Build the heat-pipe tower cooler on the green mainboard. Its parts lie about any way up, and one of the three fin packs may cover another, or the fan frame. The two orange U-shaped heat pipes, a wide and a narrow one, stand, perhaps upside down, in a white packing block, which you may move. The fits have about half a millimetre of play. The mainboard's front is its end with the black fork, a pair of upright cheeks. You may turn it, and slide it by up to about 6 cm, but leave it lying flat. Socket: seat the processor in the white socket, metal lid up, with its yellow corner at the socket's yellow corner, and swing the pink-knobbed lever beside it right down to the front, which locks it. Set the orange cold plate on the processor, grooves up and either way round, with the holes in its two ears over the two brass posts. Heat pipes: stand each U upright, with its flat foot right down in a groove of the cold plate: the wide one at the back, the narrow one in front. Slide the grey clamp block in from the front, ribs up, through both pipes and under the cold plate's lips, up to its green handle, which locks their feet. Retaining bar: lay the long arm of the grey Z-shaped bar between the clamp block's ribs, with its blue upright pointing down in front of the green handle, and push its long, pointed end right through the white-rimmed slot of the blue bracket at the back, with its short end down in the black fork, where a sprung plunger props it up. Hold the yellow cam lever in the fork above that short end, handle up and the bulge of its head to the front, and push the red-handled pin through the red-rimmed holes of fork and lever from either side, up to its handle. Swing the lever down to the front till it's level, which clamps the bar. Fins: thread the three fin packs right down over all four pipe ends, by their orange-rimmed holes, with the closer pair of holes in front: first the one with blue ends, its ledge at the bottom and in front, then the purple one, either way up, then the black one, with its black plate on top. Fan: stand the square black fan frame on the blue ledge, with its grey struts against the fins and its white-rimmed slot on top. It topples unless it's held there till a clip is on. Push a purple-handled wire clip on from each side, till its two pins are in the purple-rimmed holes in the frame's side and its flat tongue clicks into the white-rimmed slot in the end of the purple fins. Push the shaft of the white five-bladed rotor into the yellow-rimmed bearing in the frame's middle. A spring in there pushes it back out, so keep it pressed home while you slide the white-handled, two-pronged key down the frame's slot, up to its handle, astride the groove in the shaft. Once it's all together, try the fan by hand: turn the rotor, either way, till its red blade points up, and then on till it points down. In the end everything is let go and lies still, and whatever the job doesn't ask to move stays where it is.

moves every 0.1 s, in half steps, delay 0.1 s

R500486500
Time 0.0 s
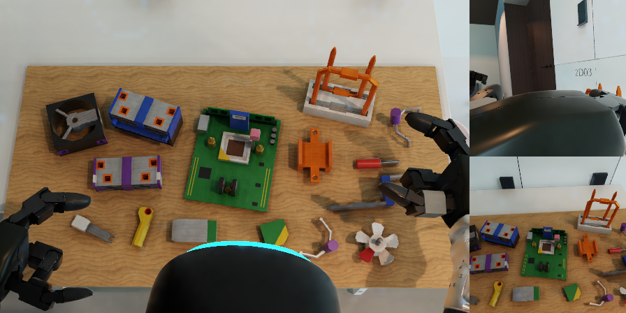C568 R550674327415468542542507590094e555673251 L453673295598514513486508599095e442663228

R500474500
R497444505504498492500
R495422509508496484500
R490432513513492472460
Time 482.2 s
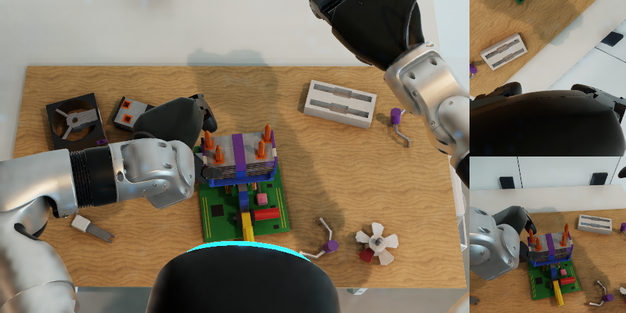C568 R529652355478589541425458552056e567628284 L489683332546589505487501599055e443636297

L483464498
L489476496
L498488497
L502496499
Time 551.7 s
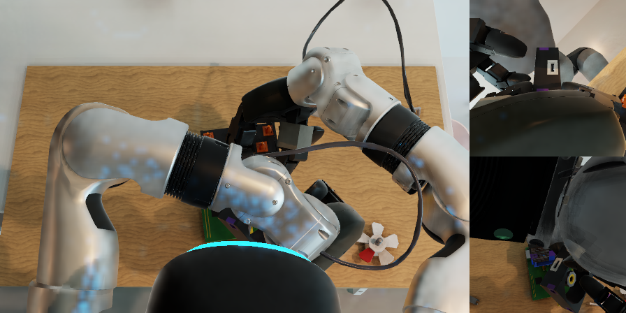C568 R505666313476542412430555545031e550630295 L507660303449555566548582468039e471615302

L495506504
L495506504
L497506502
L498504501
hold
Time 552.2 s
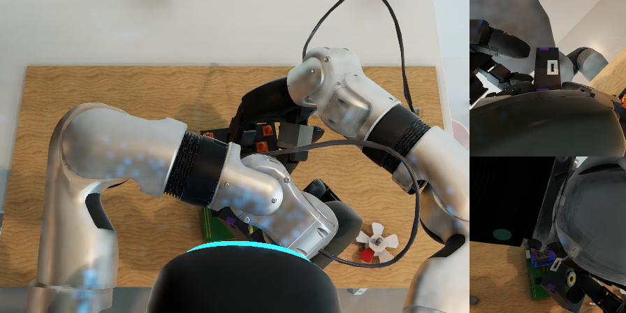C568 R505666313476542412430555545031e550630295 L507661303448555566547582468039e470615302

hold
hold
L497504505
L492506509
L493504508
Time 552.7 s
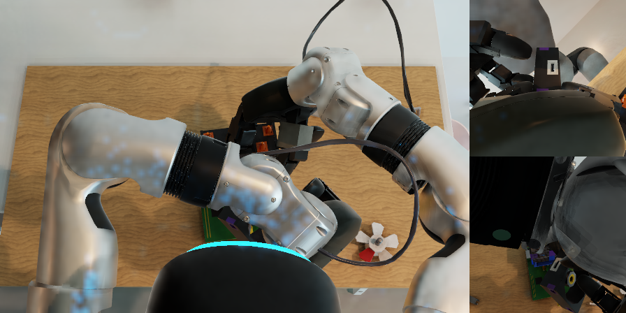C568 R505666313476542412430555545031e550630295 L506662304448555565548582468039e470615302

L495504507
L495506507
L493506508
L493506508
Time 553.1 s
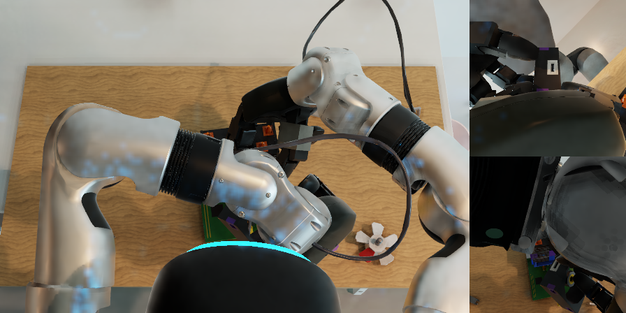C568 R505666313476542412430555545031e550630295 L505663305448555565548582468039e469616302

L492506509
L493506508
L495502504500502503463
L497502502500502503463
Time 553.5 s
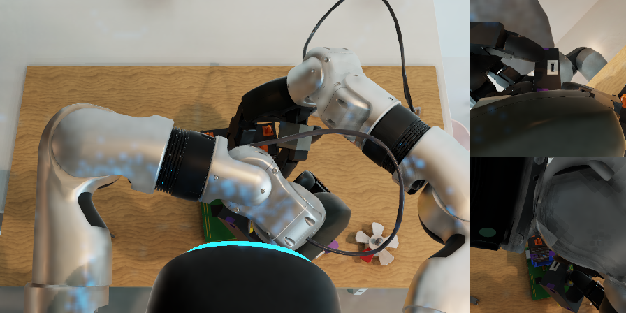C568 R505666313476542413430555546031e550630295 L505664306449556565548581467027e468617303

L497500502501500502476
L500500500500500500494
hold
hold
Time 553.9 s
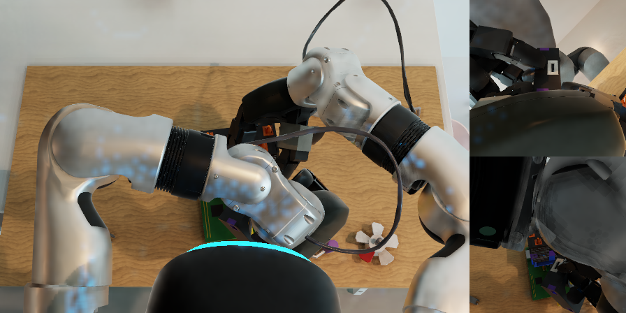C568 R505666313476542412430556545031e550630295 L504664307448555565547582469002e468617303

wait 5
R500500500500500500527
R500500500500500500527
R500500500500500500523
R502504499499500498514 L497496502
R502504499499500498510 L497496502
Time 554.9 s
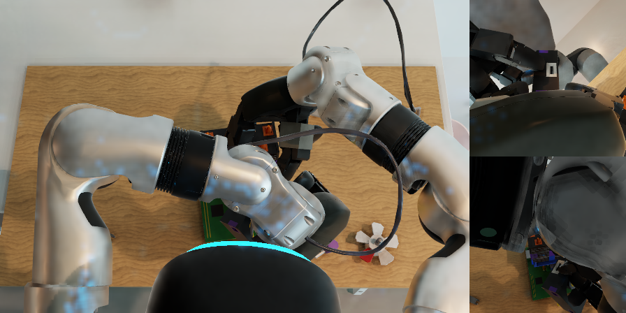C568 R505666313476542412430555545044e550630295 L504664306449556565548582467002e468617303

R502504499499500498508
R500502500499500498506
R500500500499500498506
R500500500500498500505
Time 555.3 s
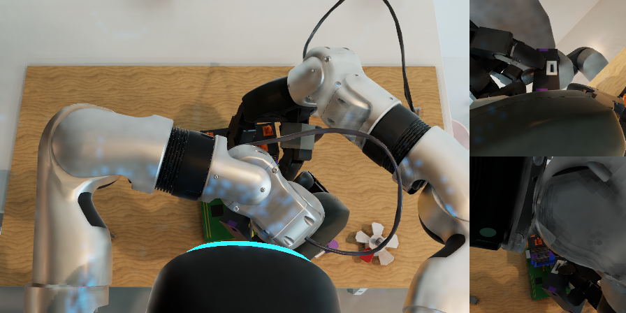C568 R505666314476542412430555545046e550630295 L504664306448556565547582468002e468617303

R499500498500498500505
R499496506500498500505
R503492513500500500505
R507488525500500500505
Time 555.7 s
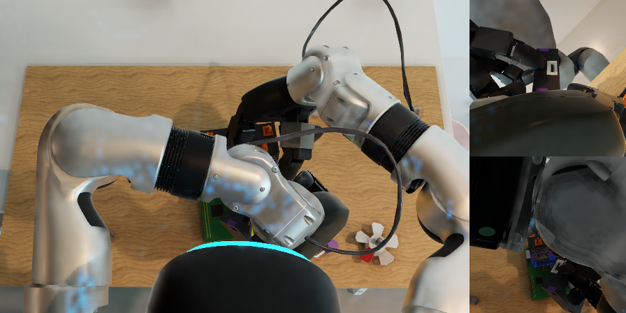C568 R505665314477541412430555545047e549630296 L504664307448556565547582468002e468617303

R509488531502500499505
R508488529502500499505
R508492519
R507492515
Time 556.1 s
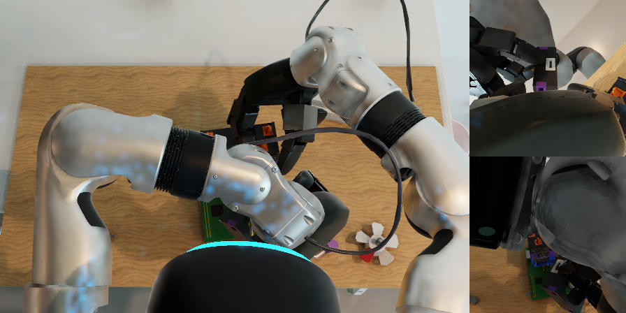C568 R506664318477542412430555545047e546629297 L504664307448556565547582468002e468617303

R507492515
R507492518
R507492518
R505492516
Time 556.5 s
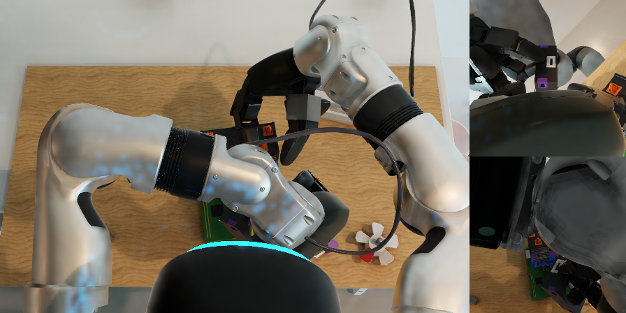C568 R507662321477541412430556545047e544629297 L504664307448556565547582468002e468617303

R507494515
R505496509
R504498505
hold
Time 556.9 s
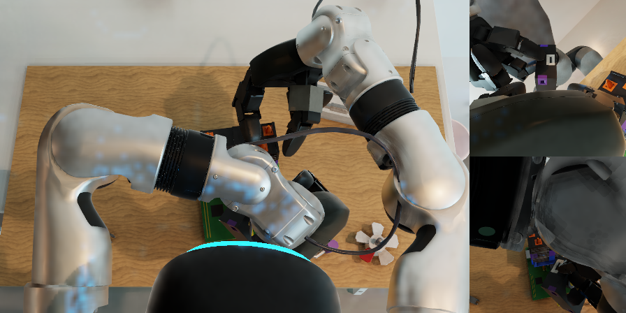C568 R508662323476541412430555545047e541629298 L504664307448556565547582468002e468617303

hold
hold
R504494512
R507488525
R518484539517500499500
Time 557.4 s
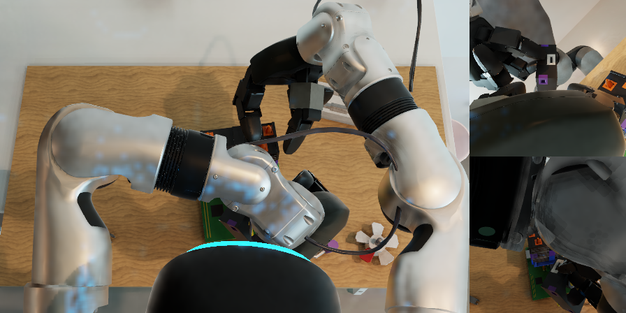C568 R507661324477541412429555544047e540628298 L504664307448556565547582468002e468617303

R532484546533502499500
R537486543543502499500
R526490536546498499500
R520492528544496498500
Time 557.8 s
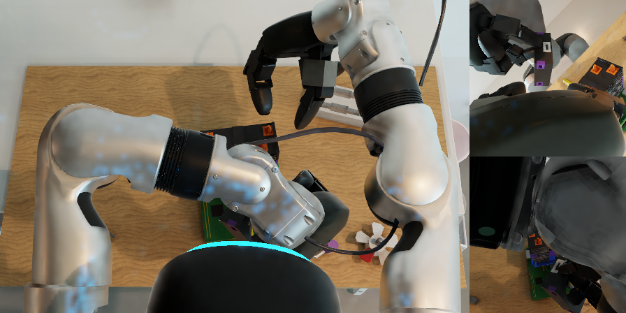C568 R513657332475561424430543557047e540626298 L504664307448556565547582468002e468617303

R512498524543494496500
R514498524543496499500
R517498525543496499500
R517498525543496499500
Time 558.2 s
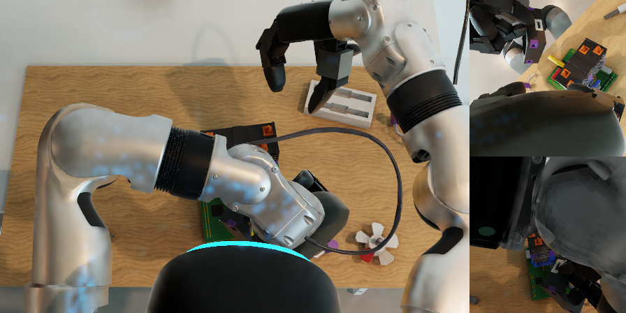C568 R516656337477579443429527565047e549624295 L504664307448556565547582468002e468617303

R517498525544496498500
R517498525546498499500
R517496525544498501500
R517494525544496501500
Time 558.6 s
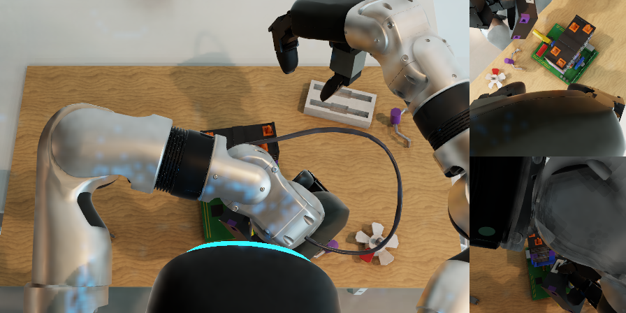C568 R519655342479592466428509569047e556623292 L504664307448556565547582468002e468617303

R517494525546496499500
R517492525547496501500
R516492526547496501500
R516490526547498501500
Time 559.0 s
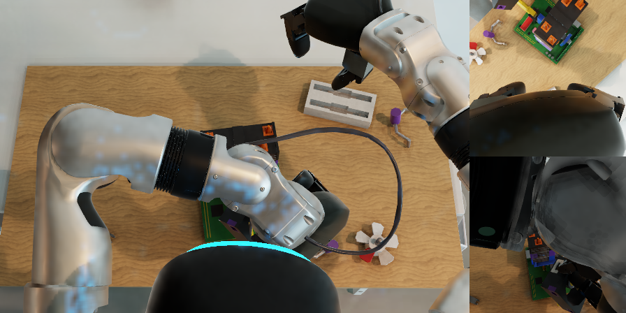C568 R523655346479597491427490568047e561624289 L504664307448556565547582468002e468617303

R517488528547498501500
R518488526545498502500
R517488525541498500500
R512488518531498501500
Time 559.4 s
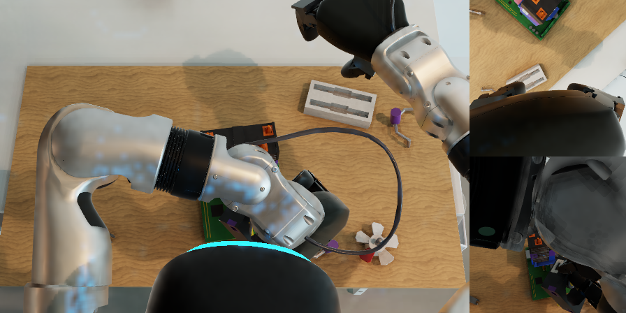C568 R526654351479596517426473562047e565626286 L504664307448556565547582468002e468617303

R510490515527500502500
R511492514524500501500
R514492514524500501500
R514490514526500500500
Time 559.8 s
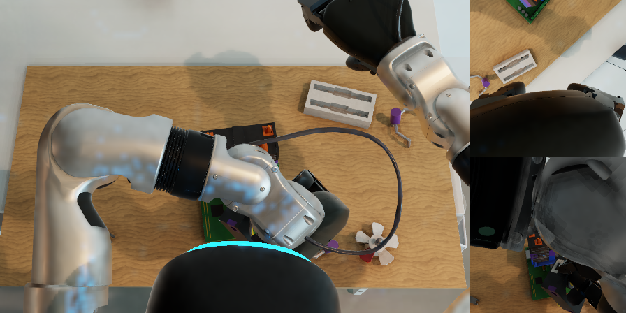C568 R527653353479593530425465556047e566627285 L504664307448556565547582468002e468617303

R513492513521500501500
R512492511518502501500
R509494508511502501500
R508496504507502502500
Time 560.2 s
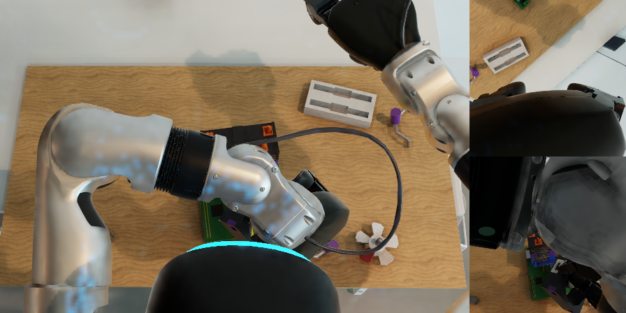C568 R528652355479589539425459552047e567628285 L504664307448556565547582468002e468617303

R507496502
R506496501
R506496501
R506496501
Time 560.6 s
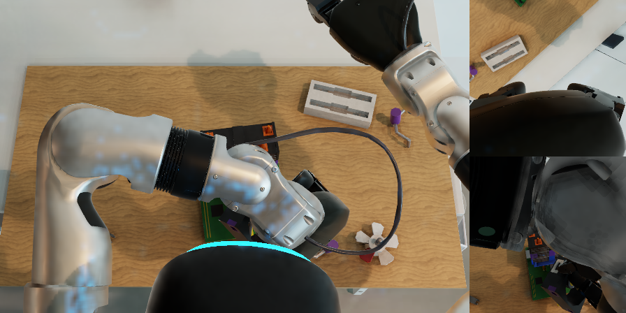C568 R529652355478589540425459552047e567629285 L504664307448556565547582468002e468617303

R504498502
hold
hold
hold
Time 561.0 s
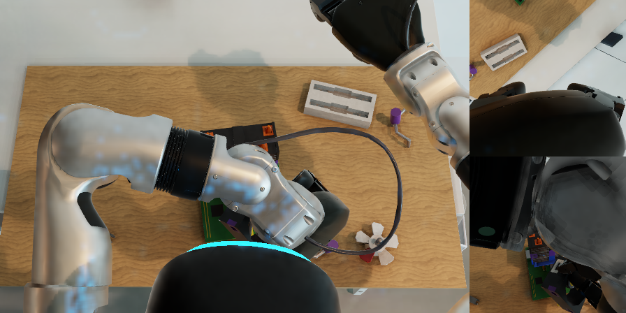C568 R529652355478589541426458552047e567629284 L504664307448556565547582468002e466615302

L478466515507510505500
L456430528512520508500
L441408535514528512500
L441408529513532513500
L446426528514534514500
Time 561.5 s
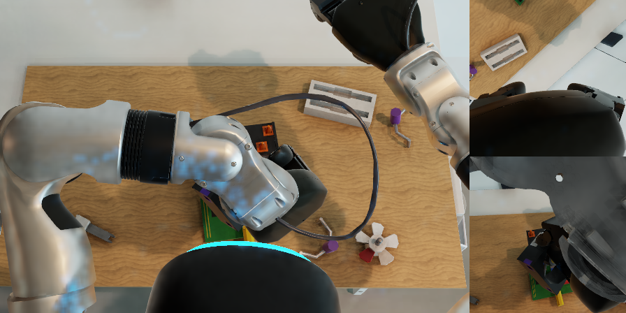C568 R529652355478589541426458552048e567629284 L495649313454545577539588472002e459609299

L451442529515536516500
L464470526518538516500
L476484524522538515500
L491498517522538515500
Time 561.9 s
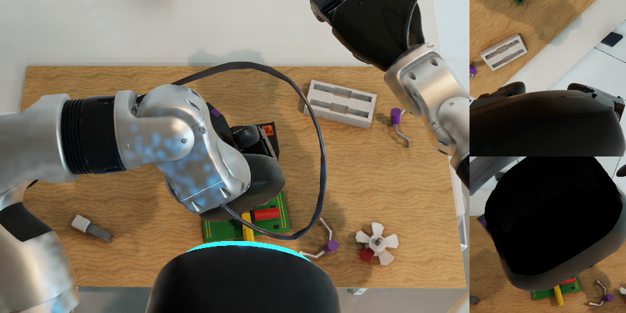C568 R529652355478589541426458552048e567629284 L487642317469534589526593473002e452606296

L500498513524538517500
L514512504524536517500
L525524496524536517500
L532548489520530512500
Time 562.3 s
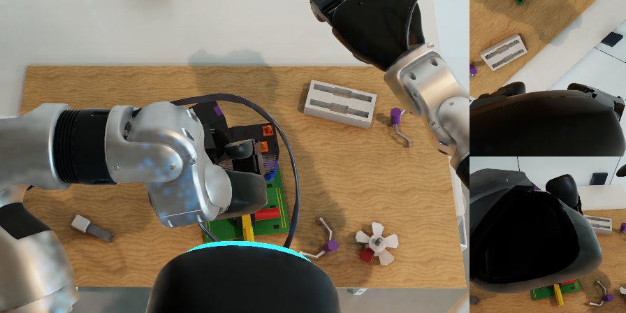C568 R529652355478589541426458552048e567629284 L488643318485521597513597481002e451610298

L534562488517524509500
L533570487513518507500
L530570486512516506500
L530572486512514506500
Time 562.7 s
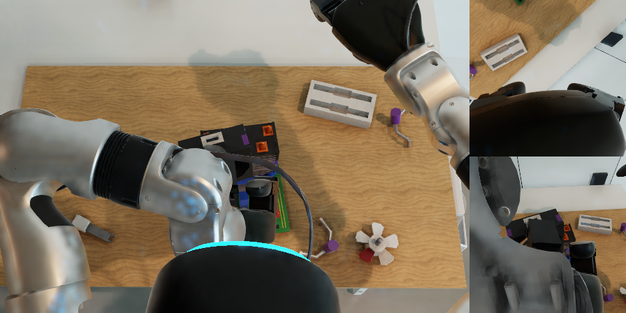C568 R529652355478589541426458552048e567629284 L495653315500512599506599488002e457617302

L528574488511512507500
L518546493509506505500
L511542501508504504500
L511542504508506504500
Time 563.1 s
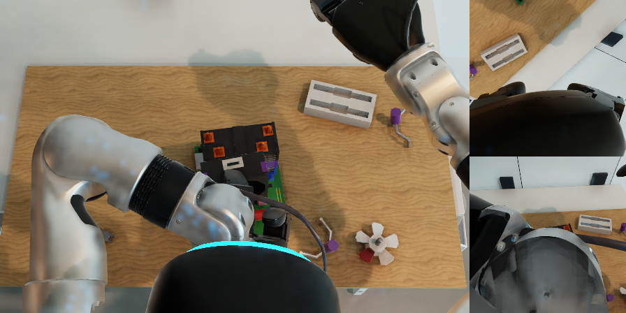C568 R529652355478589541426458552048e567629284 L499665313506507600502600493002e464627304

L514548502505508503500
L512538503507508505500
L510532503505508503500
L508528501504506505500e507532497
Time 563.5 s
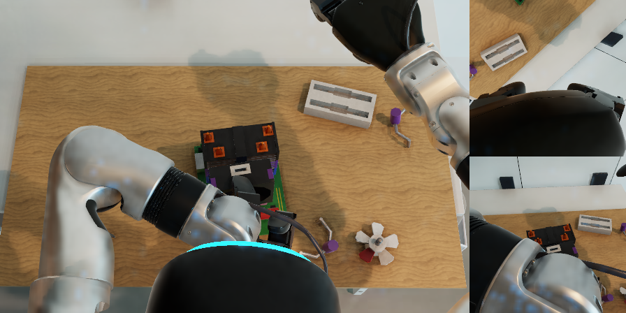C568 R529652355478589541426458552048e567629284 L502672314510505599501600495002e466633304

L506520501502504503500
L505514503
L503506510
L502510509
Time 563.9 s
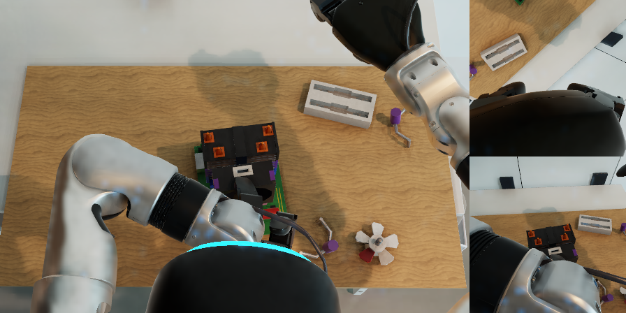C568 R529652355478589541426458552048e567629284 L502674315510504599499600496002e466636303

L500508510
L499508511
L501506507
L501504502
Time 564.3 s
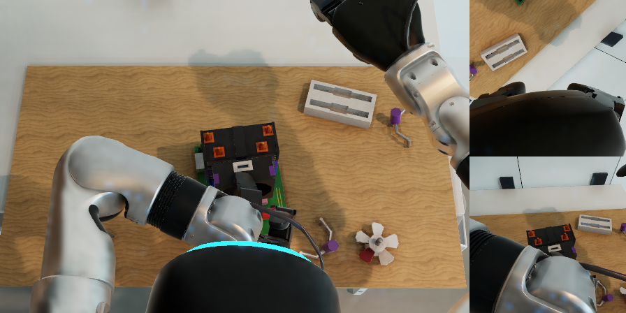C568 R529652355478589541426458552048e567629284 L502675317510504599499600496002e465636303

hold
L502504499
L502504499
L500504497
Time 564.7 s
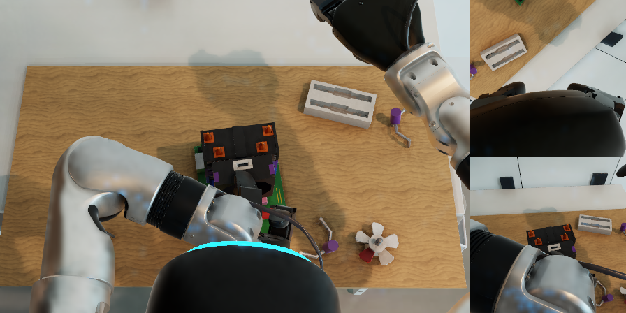C568 R529652355478589541426458552048e567629284 L502675317510503599499600497002e465637303

L500502497
hold
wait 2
L500502503
L499504506
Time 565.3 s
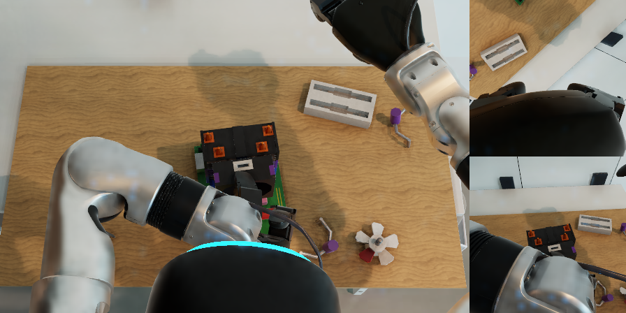C568 R529652355478589541426458552048e567629284 L502676317511503599500600497002e465637303

L498506507
L496508508500496500500
L495510507
L498512504
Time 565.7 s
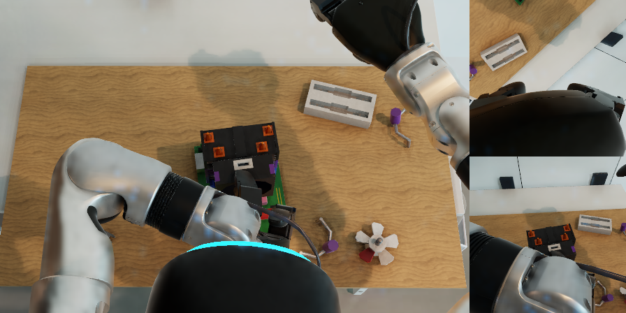C568 R529652355478589541426458552048e567629284 L502677318511503599500600497002e465638303

L500512500
L500512500
L500508500
L500504500
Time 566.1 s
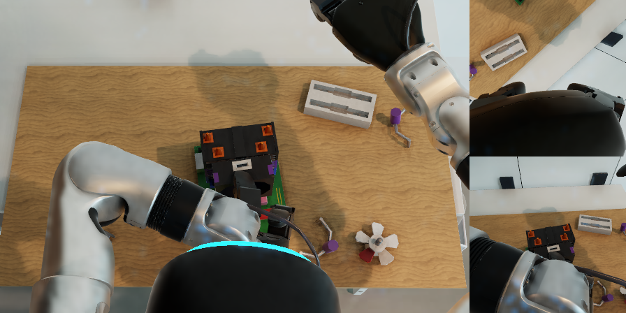C568 R529652355478589541426458552048e567629284 L502678318510503599500600497002e464639303

hold
hold
L500502503
L499502506
L499502506
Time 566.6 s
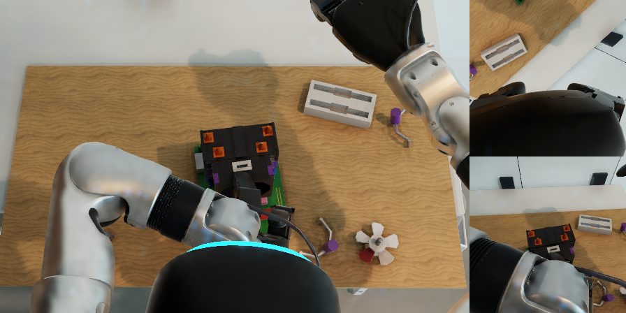C568 R529652355478589541426458552048e567629284 L502679318510503599500600497002e464639303

L498500504
hold
hold
hold
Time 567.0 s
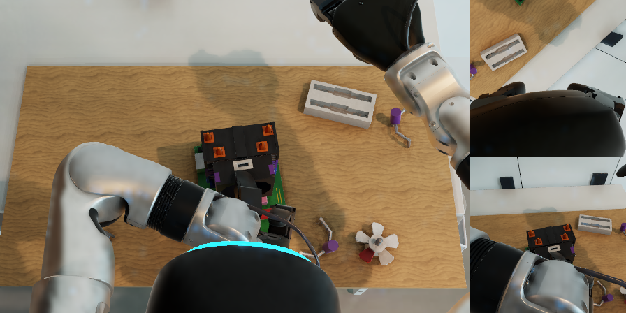C568 R529652355478589541426458552048e567629284 L502679318510503599500600497002e464639303

hold
R513526497497506487482
R528552493497512474482
R528552493496512473488
R531556493496512473494
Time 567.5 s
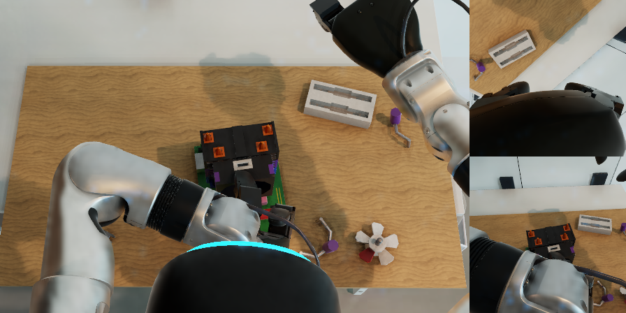C568 R532658355489591540424466556036e567630284 L502679318510503599500600497002e464639303

R535562495495514468500
R529554495496512473500
R528554493498512471500
R532562492495514468500
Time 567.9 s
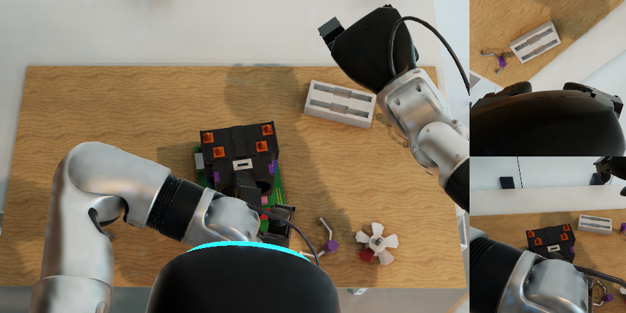C568 R538667354507592538425480563035e567633284 L502679318510503599500600496002e464639303

R526554494496510473500
R530554496498512471500
R539562494497514467500
R533552494498512471500
